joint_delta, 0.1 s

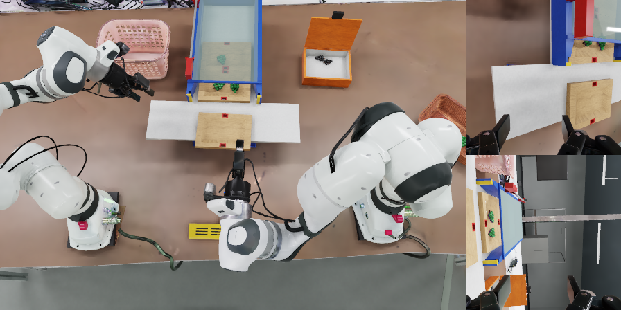R joints 94 21 17 -118 -75 69 53, 103 -20 329, 100 -8 2, -2 -1 100, 70. L joints -48 -36 26 -161 -22 137 -5, 329 300 268, -3 -53 -85, -5 -85 53, 66. Camera -304 -4 1267, 38 1 -93, -2 -100 -1

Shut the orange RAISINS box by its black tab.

R490487510488507507488499 L500500500500500500500499
